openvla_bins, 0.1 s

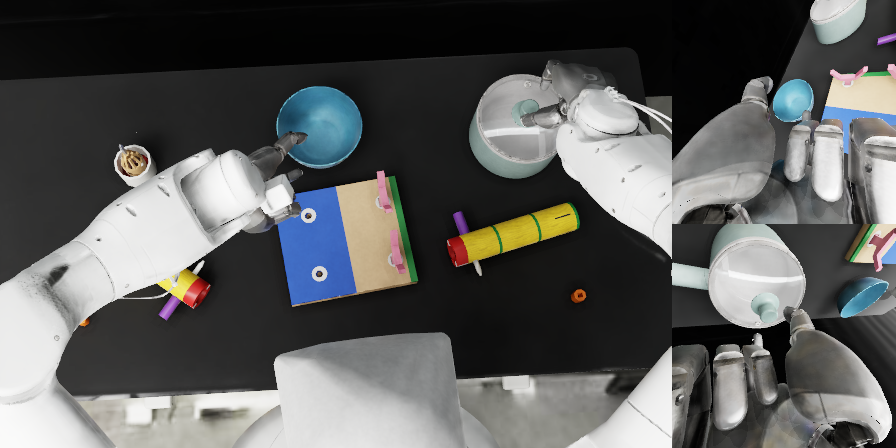R 327 -192 1223, -17 15 97, -53 82 -22, 53, tips -61 -60 201, -57 -123 200, -30 -76 98, -10 -80 92, 9 -86 81. L -52 -97 1144, 76 -46 45, -11 60 79, 70, tips -54 57 196, -55 139 197, -25 80 97, -5 82 91, 13 87 82. Camera 1283, 0 -26 -96

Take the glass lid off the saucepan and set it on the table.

127 129 133 128 128 128 150 128 128 128 128 128 128 128 128 128 128 128 128 128 128 128 128 128 128 128 128 128 186 128 128 128 128 128 128 128 128 128 128 128 128 128 128 128
